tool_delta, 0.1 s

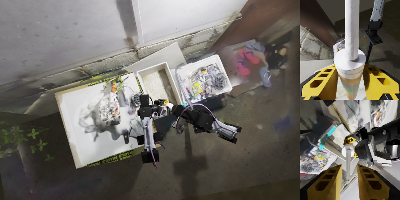R 157 1025 -10, -40 90 19, -84 -44 31, 28. L 117 1132 15, 86 48 16, 5 24 -97, 46. Camera 1367, 0 100 5, 100 0 0

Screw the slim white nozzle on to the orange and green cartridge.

R501494505505499499499 L500500500500500500454
